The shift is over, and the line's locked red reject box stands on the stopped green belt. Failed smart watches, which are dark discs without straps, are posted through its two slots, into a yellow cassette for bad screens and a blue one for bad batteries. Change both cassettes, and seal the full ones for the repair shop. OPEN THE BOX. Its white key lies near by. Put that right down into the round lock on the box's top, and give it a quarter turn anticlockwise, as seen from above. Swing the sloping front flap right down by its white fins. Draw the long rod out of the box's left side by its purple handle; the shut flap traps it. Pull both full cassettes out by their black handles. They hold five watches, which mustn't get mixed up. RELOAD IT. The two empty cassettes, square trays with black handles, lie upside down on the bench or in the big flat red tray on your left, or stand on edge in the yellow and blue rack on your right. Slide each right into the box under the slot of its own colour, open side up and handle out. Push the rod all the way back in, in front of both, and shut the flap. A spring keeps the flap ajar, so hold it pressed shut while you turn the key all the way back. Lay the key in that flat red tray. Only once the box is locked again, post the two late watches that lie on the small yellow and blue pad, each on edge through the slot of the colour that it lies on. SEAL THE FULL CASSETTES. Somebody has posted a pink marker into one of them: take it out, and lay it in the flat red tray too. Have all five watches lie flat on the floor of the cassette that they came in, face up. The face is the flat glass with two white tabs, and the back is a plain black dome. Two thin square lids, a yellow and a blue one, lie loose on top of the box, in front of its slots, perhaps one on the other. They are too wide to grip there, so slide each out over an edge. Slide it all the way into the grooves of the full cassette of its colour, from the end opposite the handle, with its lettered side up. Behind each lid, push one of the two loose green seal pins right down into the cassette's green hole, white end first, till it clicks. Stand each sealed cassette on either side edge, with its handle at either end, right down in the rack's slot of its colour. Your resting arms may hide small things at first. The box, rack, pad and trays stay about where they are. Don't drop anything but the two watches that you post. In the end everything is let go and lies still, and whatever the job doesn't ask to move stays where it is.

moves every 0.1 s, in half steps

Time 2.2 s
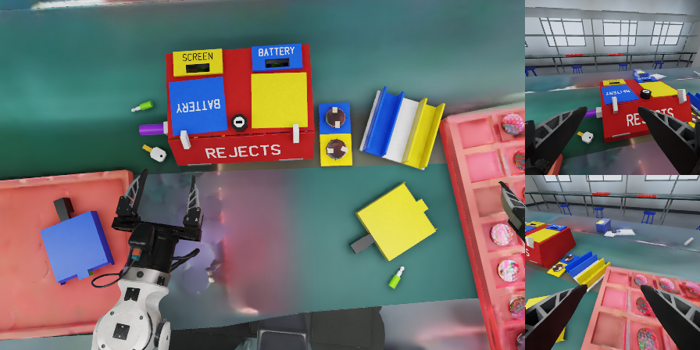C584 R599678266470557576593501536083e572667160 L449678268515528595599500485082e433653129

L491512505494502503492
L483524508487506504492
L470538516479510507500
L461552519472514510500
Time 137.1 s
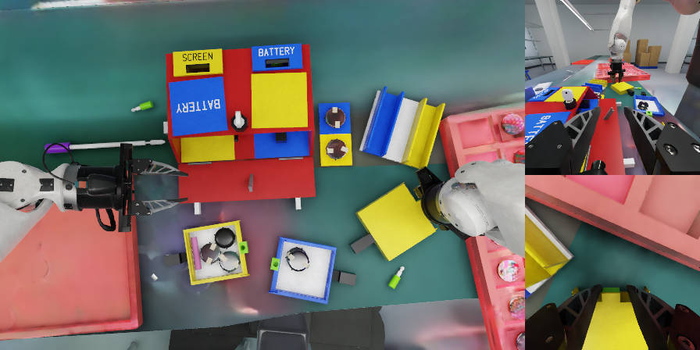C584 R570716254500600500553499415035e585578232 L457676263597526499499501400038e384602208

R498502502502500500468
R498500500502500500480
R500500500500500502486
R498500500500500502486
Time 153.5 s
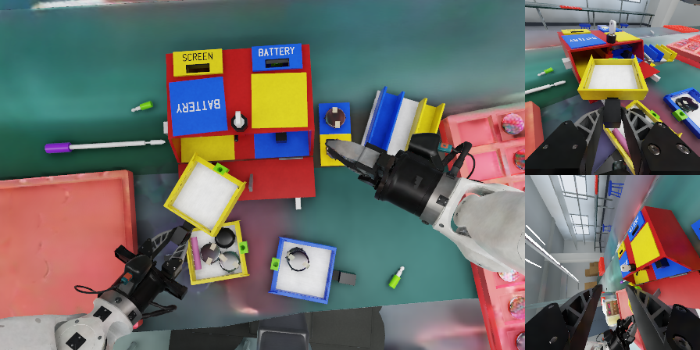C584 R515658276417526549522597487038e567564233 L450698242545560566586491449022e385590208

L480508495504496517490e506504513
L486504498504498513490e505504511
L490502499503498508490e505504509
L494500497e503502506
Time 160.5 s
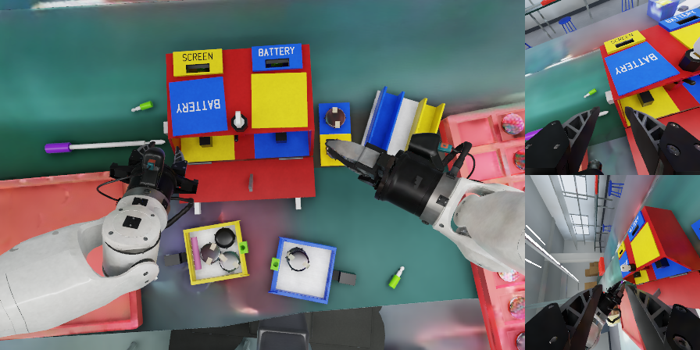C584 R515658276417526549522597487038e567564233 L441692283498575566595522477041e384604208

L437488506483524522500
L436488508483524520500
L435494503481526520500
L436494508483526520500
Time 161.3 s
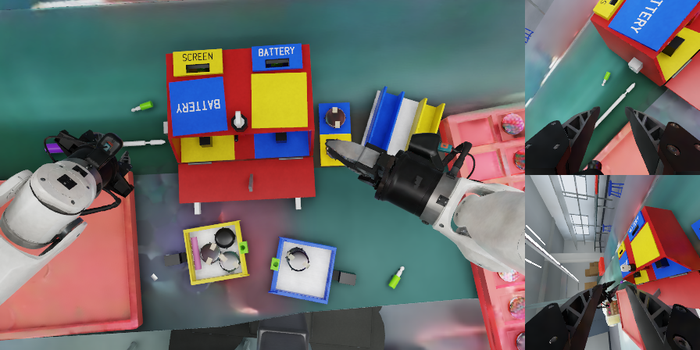C584 R515658276417526549522597487038e567564233 L417691284500590544567533433041e380597197

L434504507482528516500
L434506507484530514500
L435510505484530512500
L435512503482530512500
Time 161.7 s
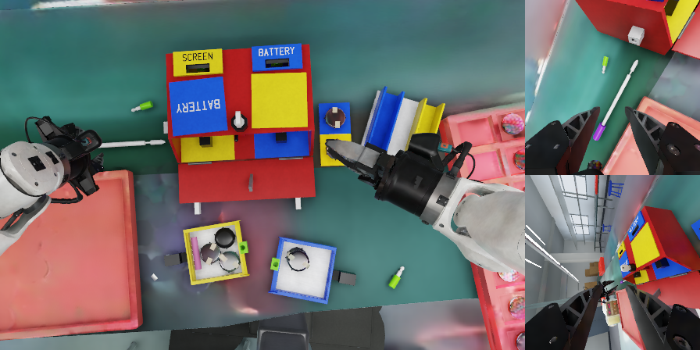C584 R515658276417526549522597487038e567564233 L406693284501595532546528416041e381593200

L437514506483532510500
L437514506483532510500
L435518503483532510500e524476544
L437522502481532508500e528482550
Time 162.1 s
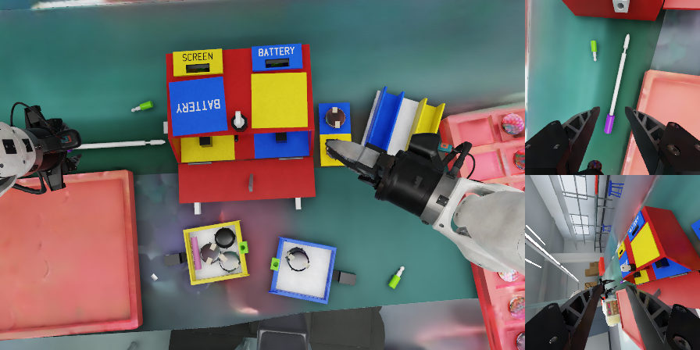C584 R515658276417526549522597487038e567564233 L395696285502598519521518404041e385589207

L437528502481532508500
L439530502483532506500
L445532501489518505500
L453528502
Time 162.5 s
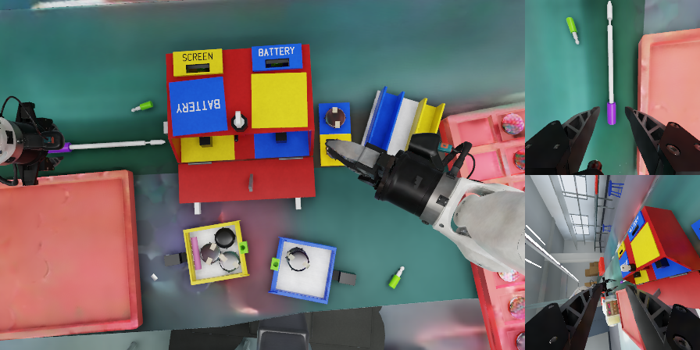C584 R515658276417526549522597487038e567564233 L384702285502600509503509400041e389590215

L467524502
L475518503
L481514504
L488510502
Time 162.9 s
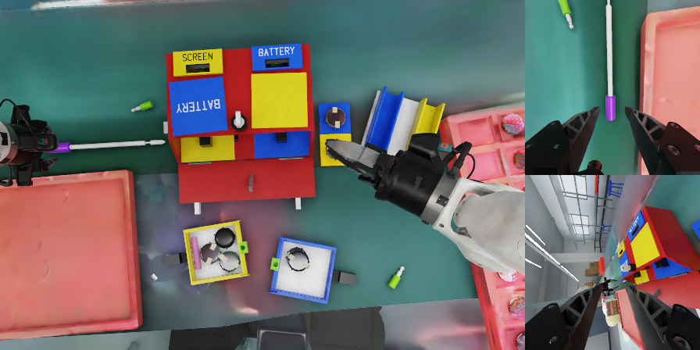C584 R515658276417526549522597487038e567564233 L380705286501600509503509400041e390593217

L490510503
L490510503
L490510503
L490510503
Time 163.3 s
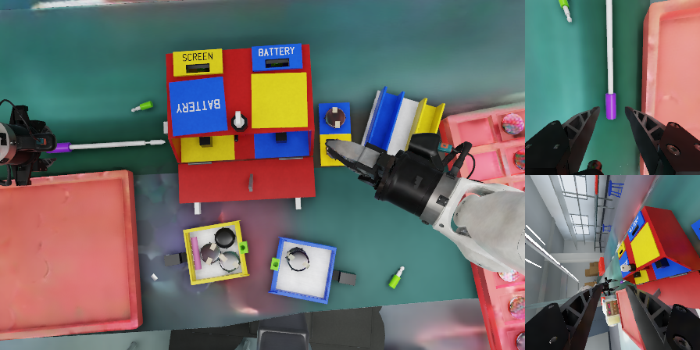C584 R515658276417526549522597487038e567564233 L378707286501600509503509400041e391594218

L490510501
L494506501
hold
hold
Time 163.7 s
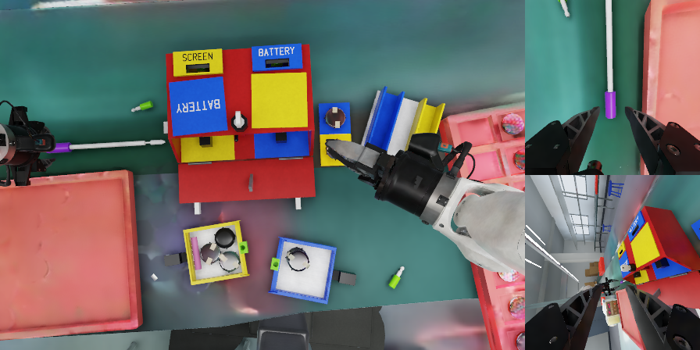C584 R515658276417526549522597487038e567564233 L377708286501600509503509400041e391595219

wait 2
L501514504500498500491
L501526508500498500491
L499522504500500500494
L497518504
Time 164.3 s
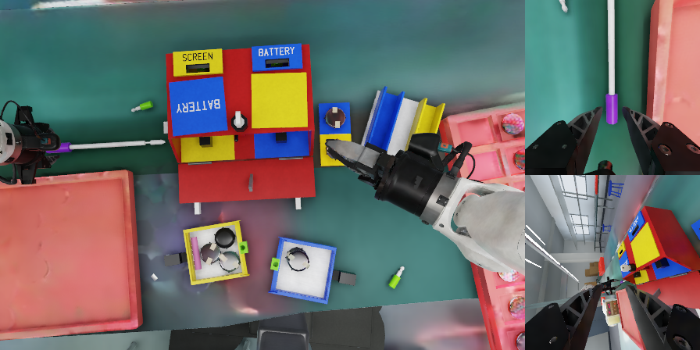C584 R515658276417526549522597487038e567564233 L377712287501600509504509401032e392598221

L499518504
L500518502
L500514502
L500514502
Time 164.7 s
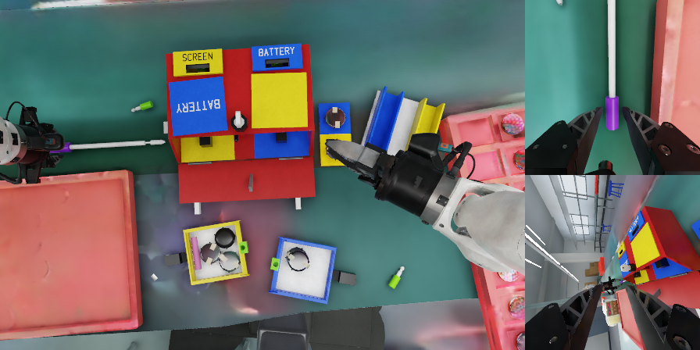C584 R515658276417526549522597487038e567564233 L377716288501600509504509401032e393600223

L500514502
L498514500
L500510502
L500504502500498500475
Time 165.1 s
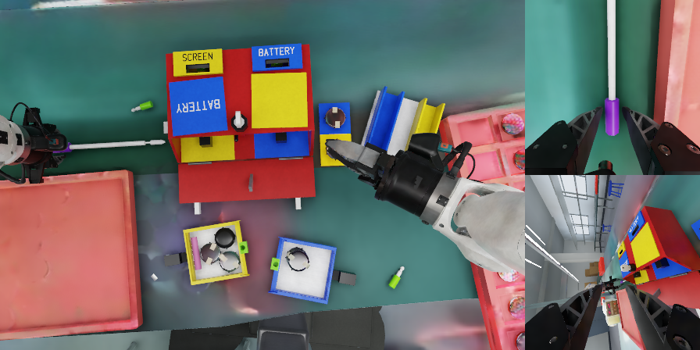C584 R515658276417526549522597487038e567564233 L377718288501600509504509401027e394602224

L500500500500498500475
L498500500500500500487
L498500500500500500488
L498500500500500500488
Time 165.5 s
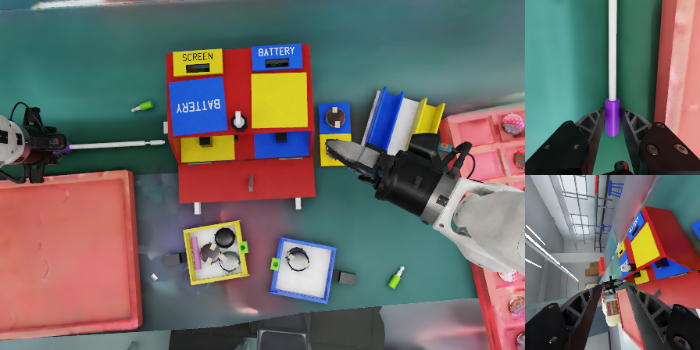C584 R515658276417526549522597487038e567564233 L377718288501600509505509401020e394602224

L500500500500500502488
hold
hold
hold
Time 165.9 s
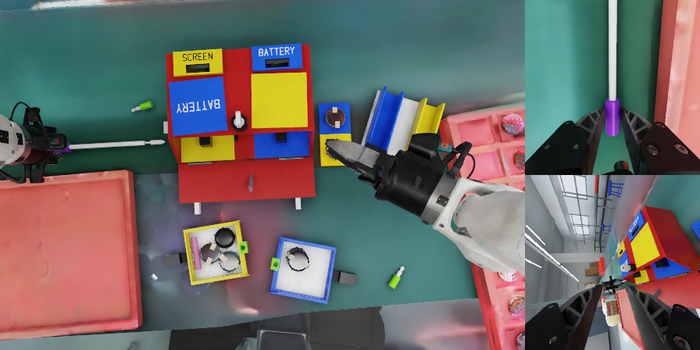C584 R515658276417526549522597487038e567564233 L377718288501600509505509401020e394601223

hold
L500480500
L500458498
L498448512510500497490
L499454524519500496490
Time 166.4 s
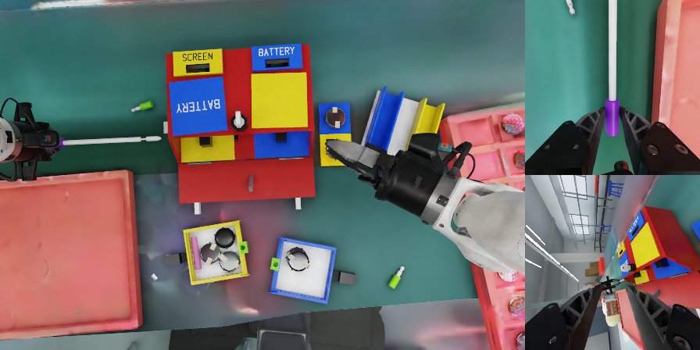C584 R515658276417526549522597487038e567564233 L377710290501599514504514401020e392597220

L499468522517500496490
L502478516513500496490
L501490506506500499490
L500496500
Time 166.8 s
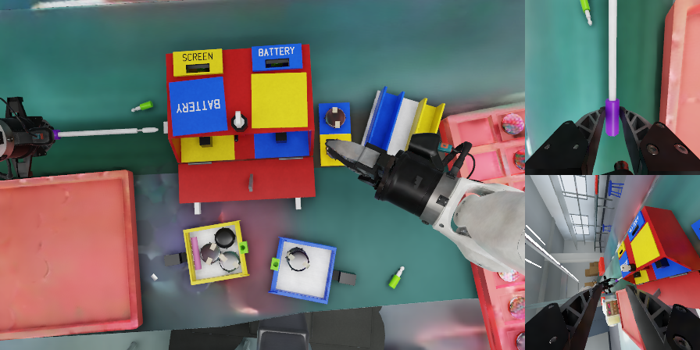C584 R515658276417526549522597487038e567564233 L377706293503598521504521402020e389595217

hold
hold
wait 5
L508500499
L516500500500498500490
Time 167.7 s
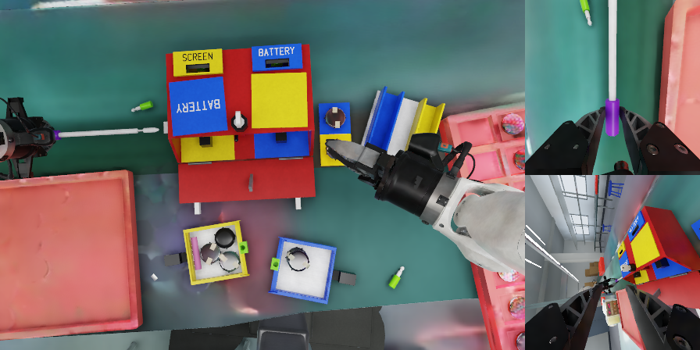C584 R515658276417526549522597487038e567564233 L378706293502598521504521402020e389595217

L522500501
L520498501
L518498502
L518500502
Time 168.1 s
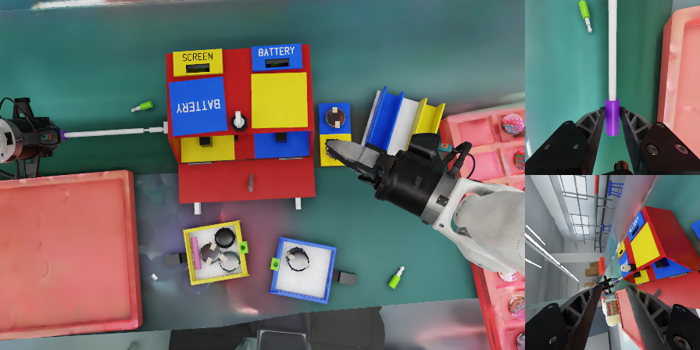C584 R515658276417526549522597487038e567564233 L381706292502598521505521402020e389594217

L518500502
L520498503
L516498504
L510500503
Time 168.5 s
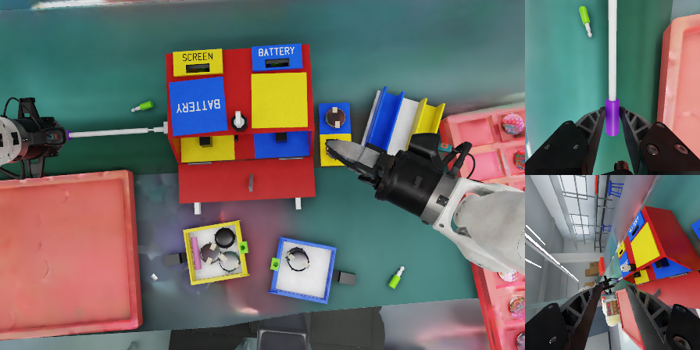C584 R515658276417526549522597487038e567564233 L383706292502598521505521402020e389593217

L506500503
L504500503
L504500503
L506500501
hold
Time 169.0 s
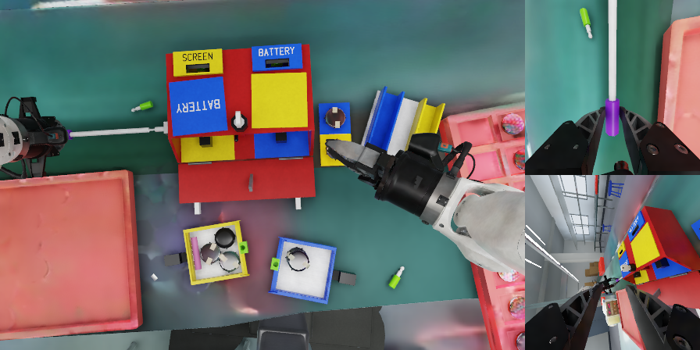C584 R515658276417526549522597487038e567564233 L384706293502598521505521402020e390593217

hold
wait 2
L518500502
L536500503
L560498504
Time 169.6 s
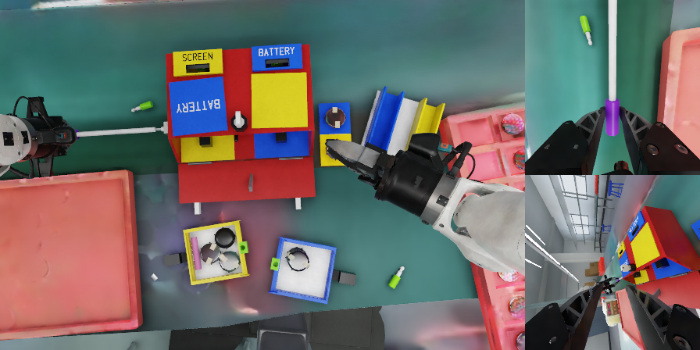C584 R515658276417526549522597487038e567564233 L388706293502598521505521402020e390593218

L570498503
L550498503
L546498502
L550498503
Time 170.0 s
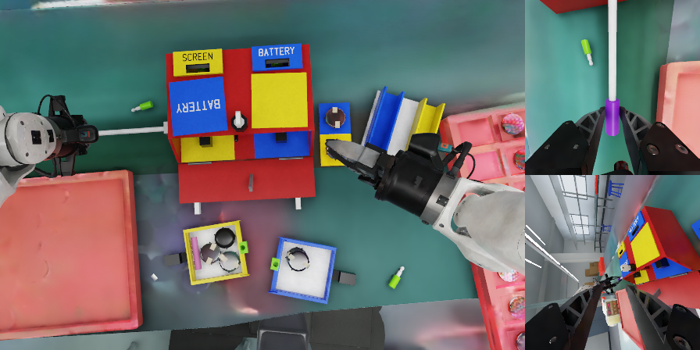C584 R515658276417526549522597487038e567564233 L399706293502598521505521402020e392592219

L552498505
L538498503
L532498502
L532498502
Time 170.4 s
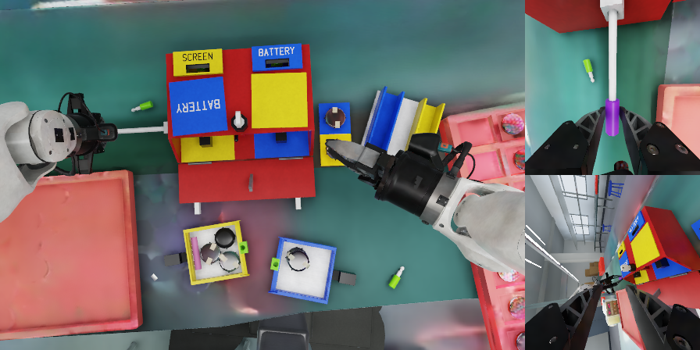C584 R515658276417526549522597487038e567564233 L407706294502598521505521402020e393591221

L526500501
L522500501
L514500500
L512500500
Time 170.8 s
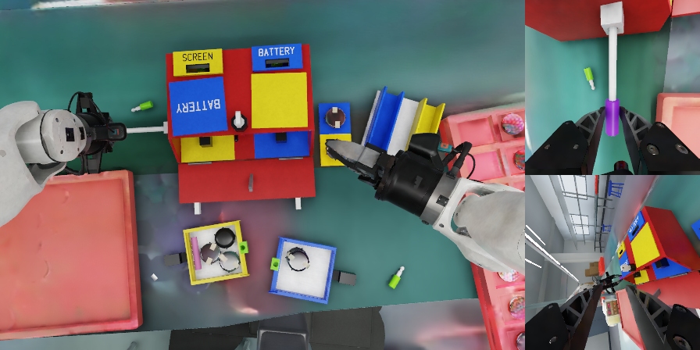C584 R515658276417526549522597487038e567564233 L411706294502598521505521402020e394591222

L514500500
L516500500e511494510
L514500502e511494510
L506500501
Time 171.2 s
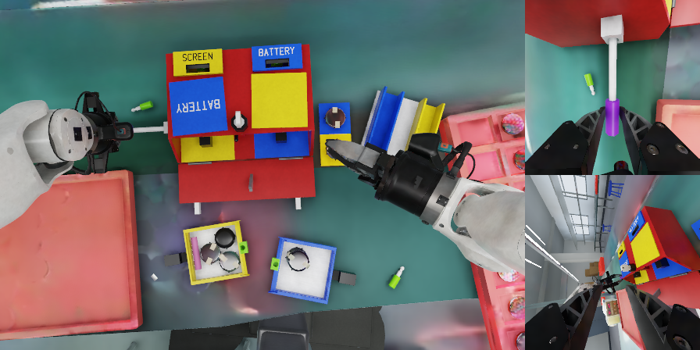C584 R515658276417526549522597487038e567564233 L414706294503598521505521402020e396590224

hold
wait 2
L504500499500498502490
L510500499
L516500500500500502505
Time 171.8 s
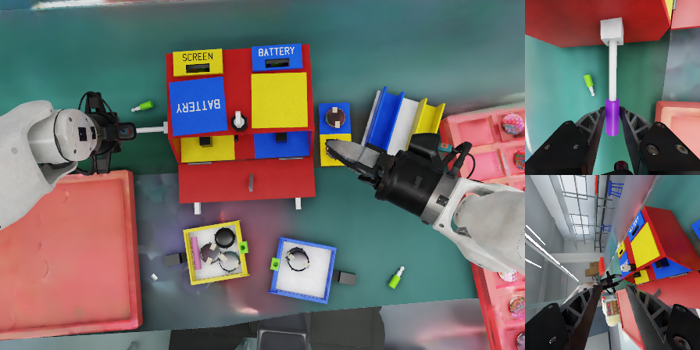C584 R515658276417526549522597487038e567564233 L415706294501598521506521402020e396590224

L516500502
L514500502
L512500500
L514500500
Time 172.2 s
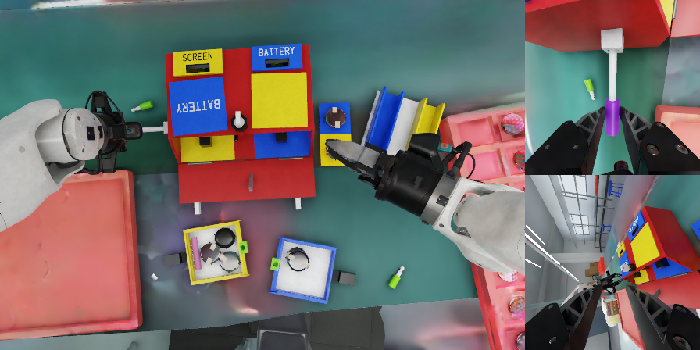C584 R515658276417526549522597487038e567564233 L417706294501598521505521402020e397590225

L512500500
L506500501
hold
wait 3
L518500500
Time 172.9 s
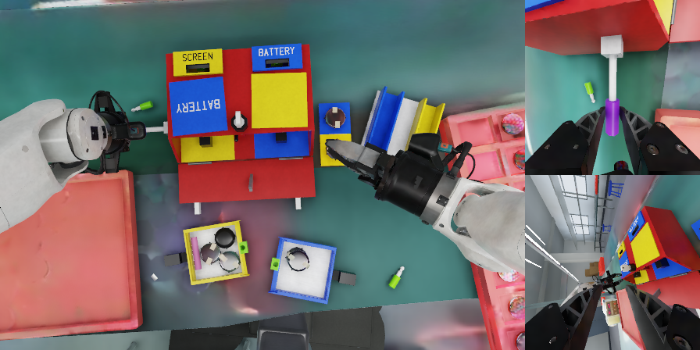C584 R515658276417526549522597487038e567564233 L419706294501598521506521402020e398590226

L534500503
L548500502
L544500502
L530500500
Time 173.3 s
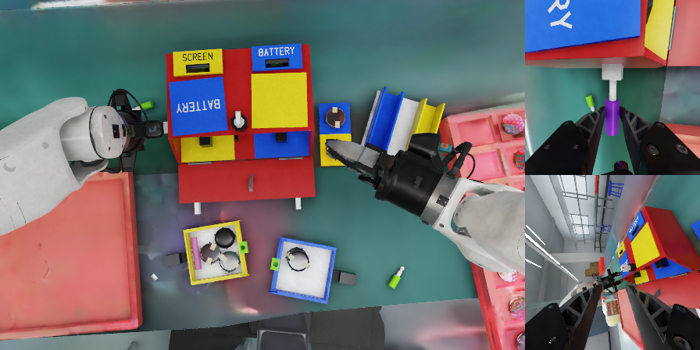C584 R515658276417526549522597487038e567564233 L427706295501598521505521402020e400590228

L522500501
L522502501500498502500
L524500501
L520500501
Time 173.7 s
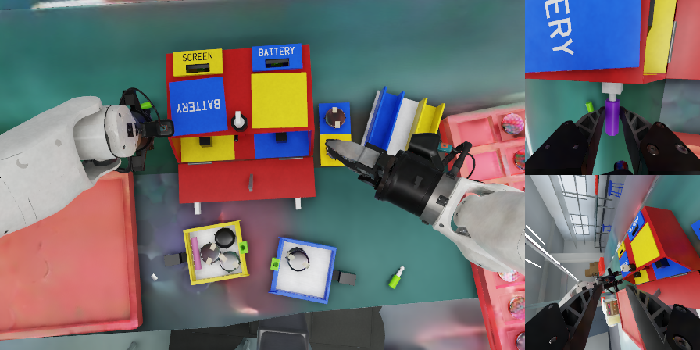C584 R515658276417526549522597487038e567564233 L431706295500598521506521402020e402590230

L510500499
L510500499
L514500500
L518500500
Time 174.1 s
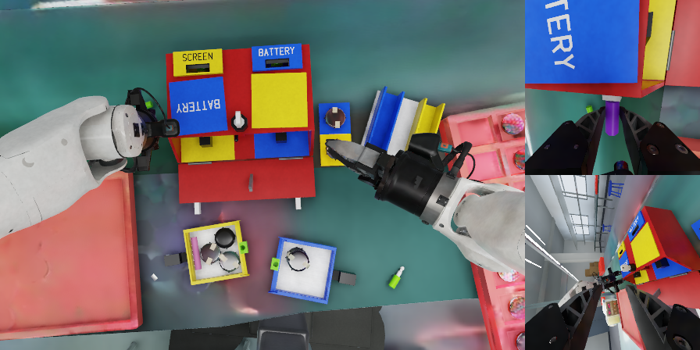C584 R515658276417526549522597487038e567564233 L433706295500598521506521402020e403590231

L514500500
L508500499
L506500501
L506500501
L506500499
L506500499
L506500501
L506500501
L506500499
L506500499
L506500501
L506500501
L506500499
L506500499
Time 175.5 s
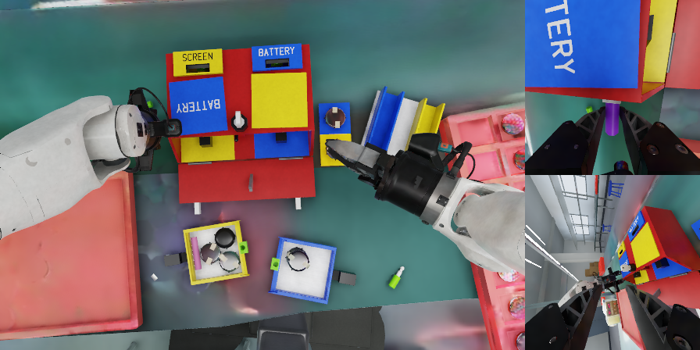C584 R515658276417526549522597487038e567564233 L434706295499598521507521402020e404590231

L506500501500502498516
L506500501500502498516
L500500498500500500511
L496502497
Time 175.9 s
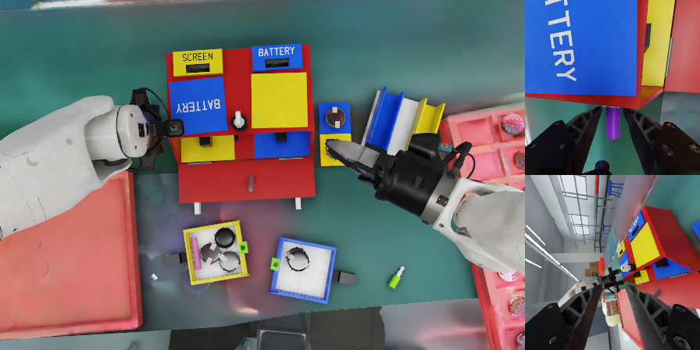C584 R515658276417526549522597487038e567564233 L435706295500598521506521402035e403590231

L496500499
L496500499
hold
L497478496
L497454490
L507450477503486496500
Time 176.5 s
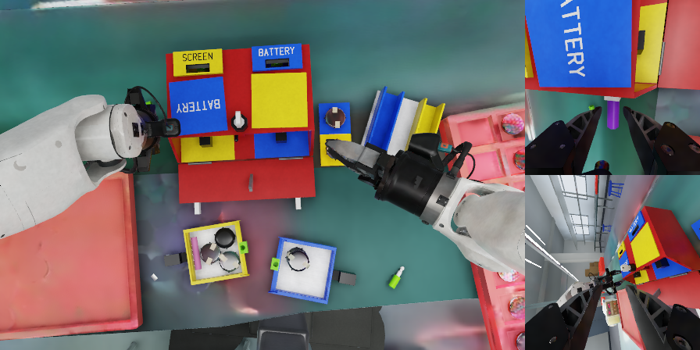C584 R515658276417526549522597487038e567564233 L434700294500598522509521403035e401588228

L515460464503472494500
L524478457501466492500
L527488461503466490500
L524498459503466490500
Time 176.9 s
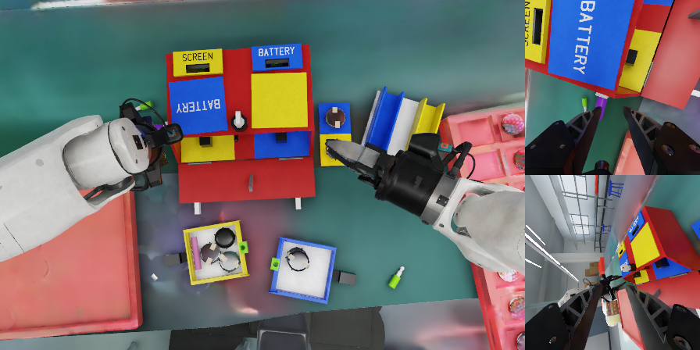C584 R515658276417526549522597487038e567564233 L438696286499597524534522409035e395589223

L524500457501464490500e482512483
L524500457501464490500e487506488
L520500458503466492500
L522502459503466490500
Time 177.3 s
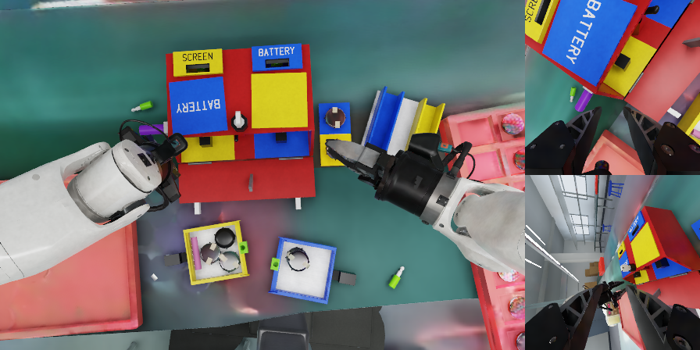C584 R515658276417526549522597487038e567564233 L442696278499597526559521422035e392592219

L522504457501466490500
L522504459501464490500e500494498
L524506459503464490500e504488503
L519504462503466490500
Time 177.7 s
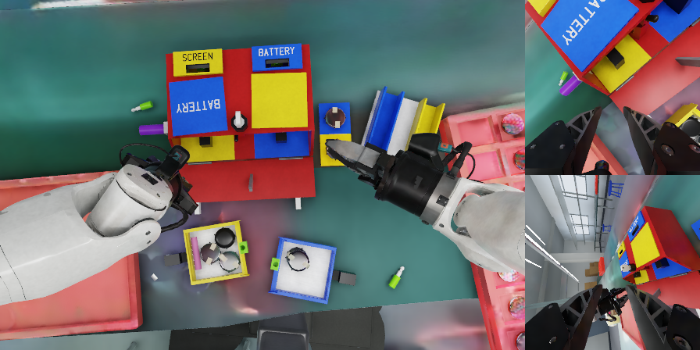C584 R515658276417526549522597487038e567564233 L446697270499596527580517442035e391593218

L522508459501466490500
L519510460503464490500
L522512459504466488500
L520514458502466488500
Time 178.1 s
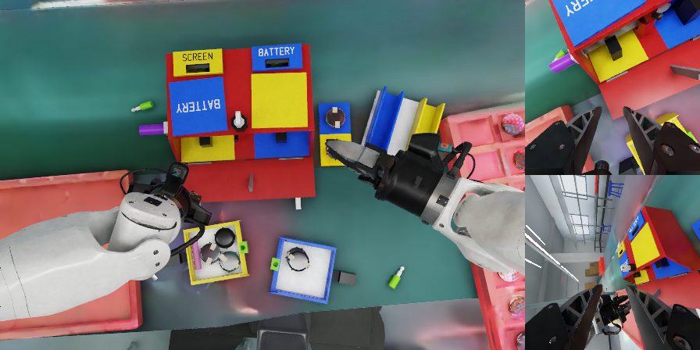C584 R515658276417526549522597487038e567564233 L449699262499596529593512466035e390596218

L519516460502464488500
L513508476501480494500
L511510479501484494500
L513512482503478492500
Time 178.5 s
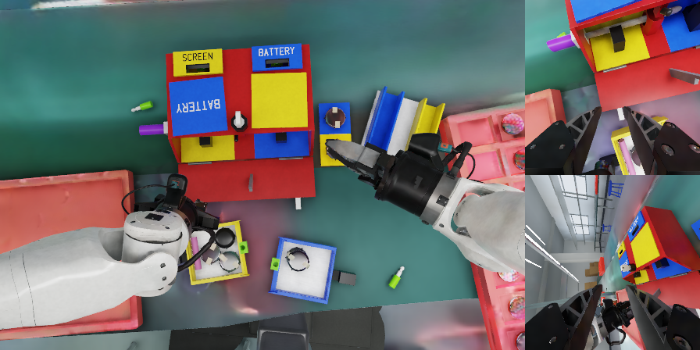C584 R515658276417526549522597487038e567564233 L452702257499595531598506484035e390599218

L511514475501478494500
L508506485501490496500
L508506489501492496500
L507508491501488496500
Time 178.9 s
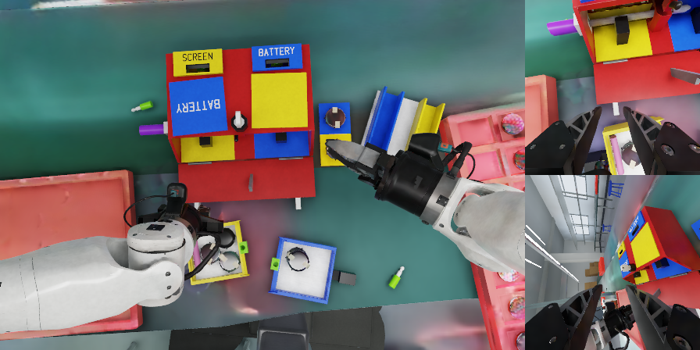C584 R515658276417526549522597487038e567564233 L453704254499595531600503494035e390601218

L508510489501488496500
L508510489501490496500
L505506493500494498500
L505504495500494498500
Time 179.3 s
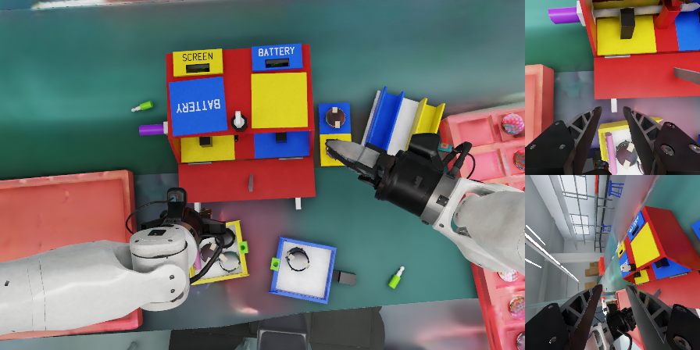C584 R515658276417526549522597487038e567564233 L454705252499595531600501501035e391603219

L507506493501492496500
L505504493500494498500
L504500497
hold
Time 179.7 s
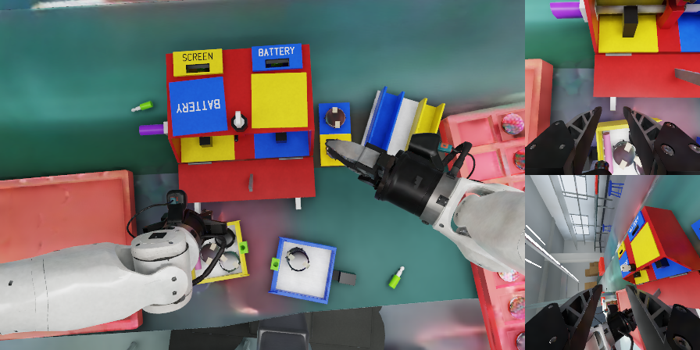C584 R515658276417526549522597487038e567564233 L454706251498595532600500505035e391604219

hold
hold
L502514502500500500492
L501526504498500500492
L499520506500500500495
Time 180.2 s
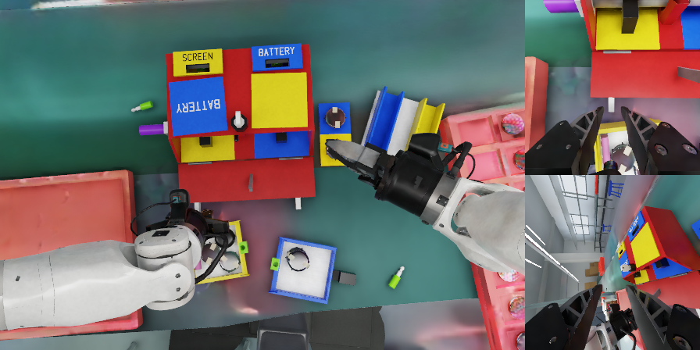C584 R515658276417526549522597487038e567564233 L455709252499595531600500505028e392605221

L497516506
L499518506
L499518506
L499516506
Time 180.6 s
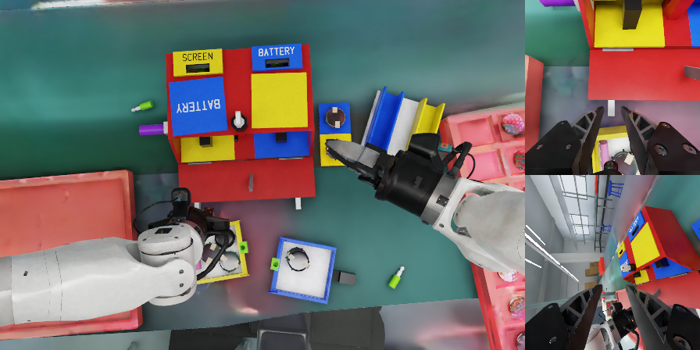C584 R515658276417526549522597487038e567564233 L455712253499595531600500505028e393606222

L497514506
L497514506
L499516506
L499510504
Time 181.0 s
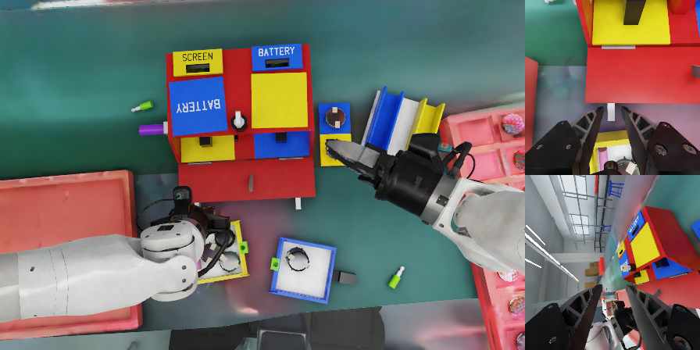C584 R515658276417526549522597487038e567564233 L455715254499595531600500505028e394607223

L498504502500500500478
L500502502500502500478
L500502502500502500490
hold
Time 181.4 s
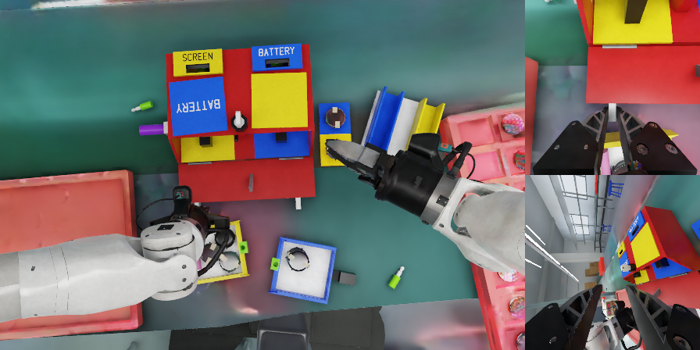C584 R515658276417526549522597487038e567564233 L454715254498595531600500505010e394607223

hold
hold
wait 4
L502482502
L502462502498500498500
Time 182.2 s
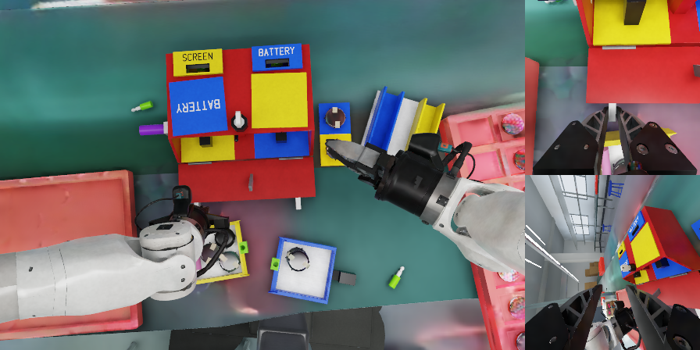C584 R515658276417526549522597487038e567564233 L454713253499595531600500504010e393606222

L501452504
L501452510498500500500
L500454516
L501454520498500500500
